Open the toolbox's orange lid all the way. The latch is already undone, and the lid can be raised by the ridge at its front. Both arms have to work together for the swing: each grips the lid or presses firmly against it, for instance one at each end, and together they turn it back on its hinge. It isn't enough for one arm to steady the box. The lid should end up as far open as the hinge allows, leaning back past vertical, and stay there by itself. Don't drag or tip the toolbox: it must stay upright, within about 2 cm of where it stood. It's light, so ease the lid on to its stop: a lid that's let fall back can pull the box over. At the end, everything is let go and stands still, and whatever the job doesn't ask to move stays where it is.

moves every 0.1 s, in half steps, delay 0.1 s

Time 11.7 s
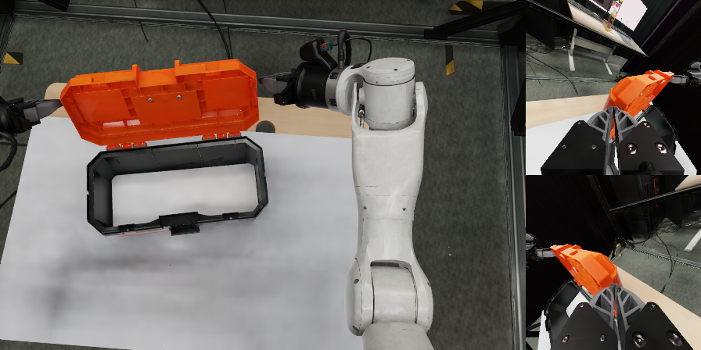C573 R502702357422550537561549562000e548682256 L409703346568551552573448456000e387664237

R558498474502506494500 L467494456504500506500
R568500468502508494540 L470498444505500508540
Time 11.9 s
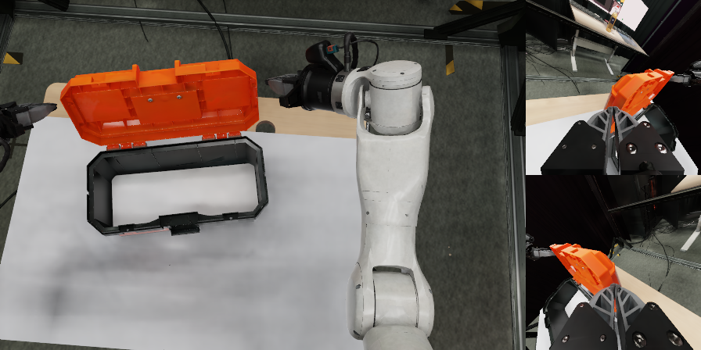C573 R506702355424551539563547562000e549683254 L406702343567552553575450456000e385663233

R564504464502510494540 L480504439503500508540
R559508458502510494540 L488506435503500508540e481476429
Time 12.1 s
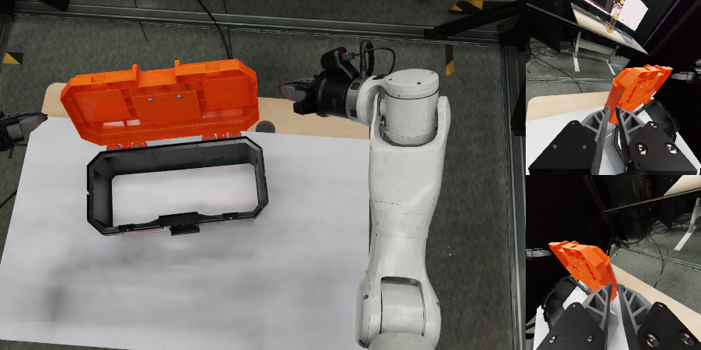C573 R512701352426553542566545561020e552686251 L402702337565553555576453455020e383661226

R559510456504508494540 L492508435504500506540e489484427
R557510456504508494539e509528450 L496512432503500508540
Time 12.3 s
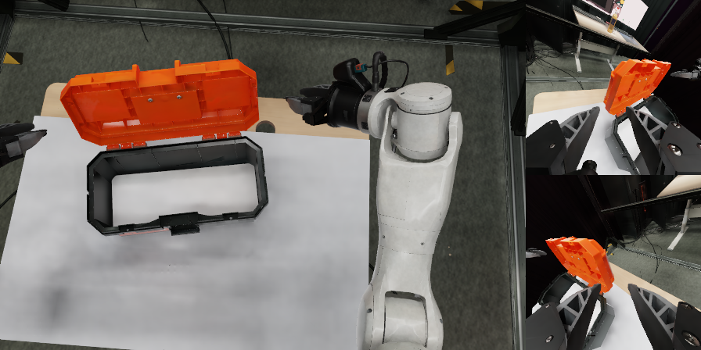C573 R518702348428554545569542559051e554689246 L401702331563553556577456455050e381659219

R557514454503508492525 L498512432503500508525
R540510465502506496509 L503508452504502504509
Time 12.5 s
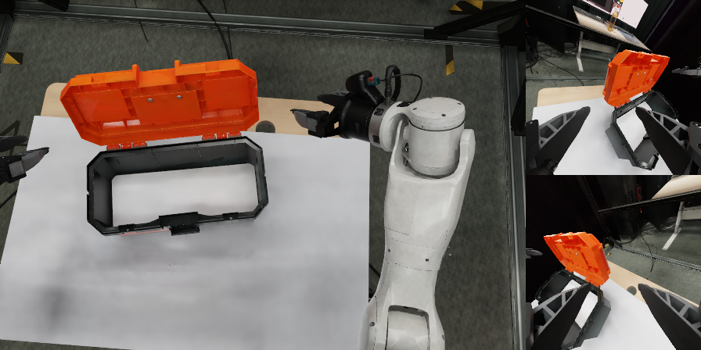C573 R523703344431555547571539558078e555692242 L400703324561555557579459455077e381659212

R528508476 L504504470502502502500
R513504487 L503500486
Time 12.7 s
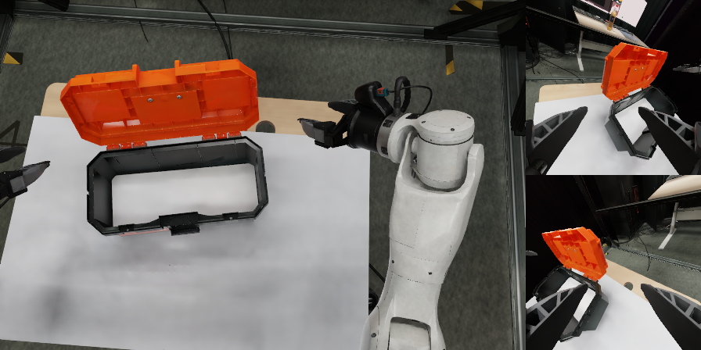C573 R526704341433555549573538557082e555694238 L400704320561555557579460454081e382660207

R506502494 L502500494
R504502498
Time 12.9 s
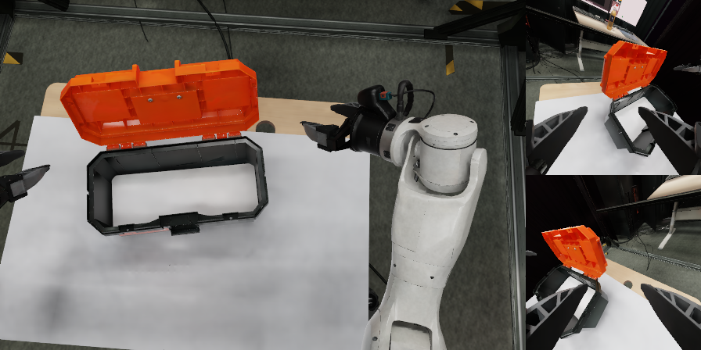C573 R527704340433555549573538557082e556694237 L400704319561555557579460454081e382660206

R504502498
hold
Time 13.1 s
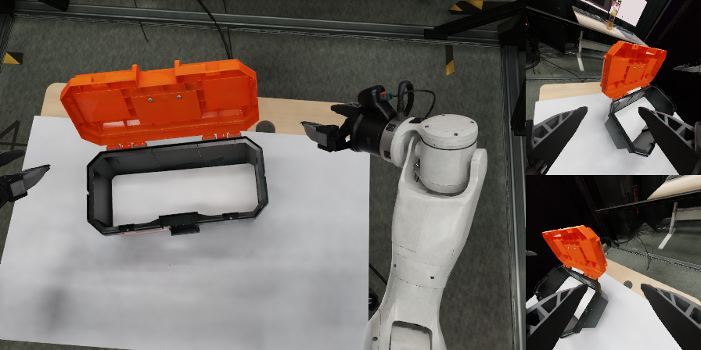C573 R528704340433555549573538557082e556694237 L400704319561555557579460454081e382660206

hold
hold
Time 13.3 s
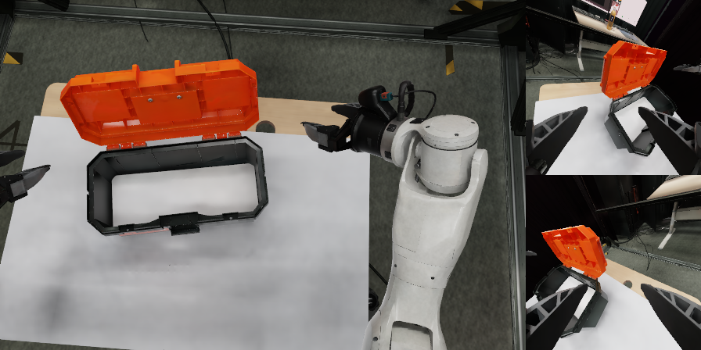C573 R528704340433555549573538557082e556694237 L400704319561555557579460454081e382660206

hold
hold
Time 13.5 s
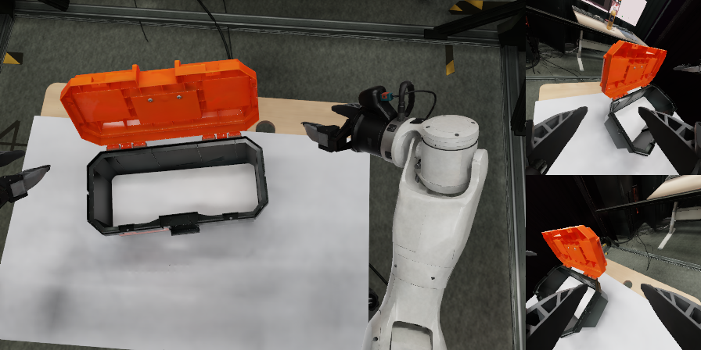C573 R528704340433555549573538557082e556694237 L400704319561555557579460454081e382660206

hold
hold
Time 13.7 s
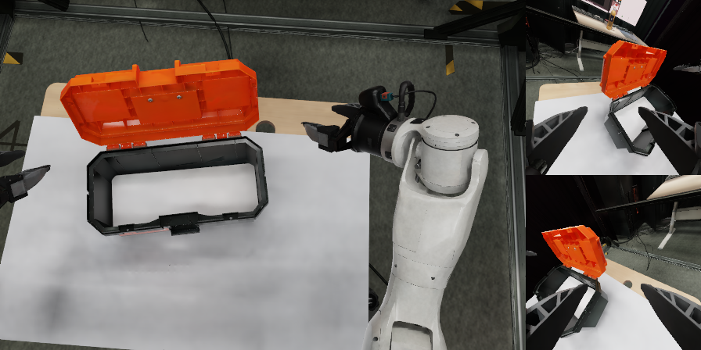C573 R528704340433555549573538557082e556694237 L401704319561555557579460454081e382660206

hold
hold
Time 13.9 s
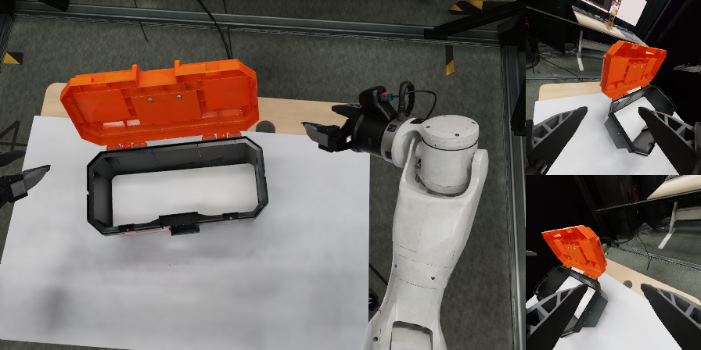C573 R528704340433555549573538557082e556694237 L401704319561555557579460454081e382660206

hold
hold
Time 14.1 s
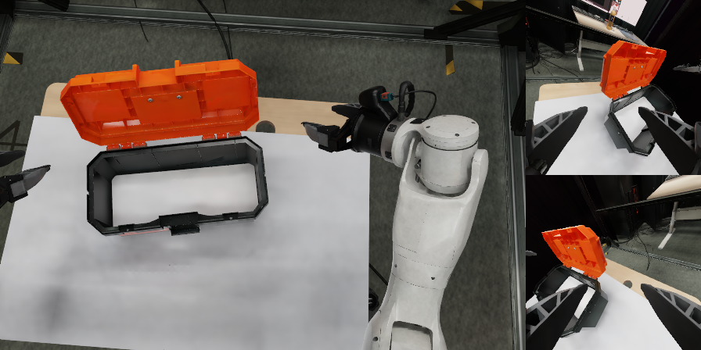C573 R528704340433555549573538557082e556694237 L401704319561555557579460454081e382660206

hold
hold
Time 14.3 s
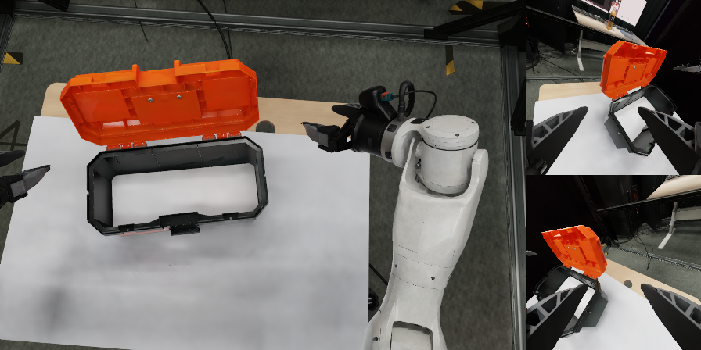C573 R528704340433555549573538557082e556694237 L401704319561555557579460454081e382660206

done
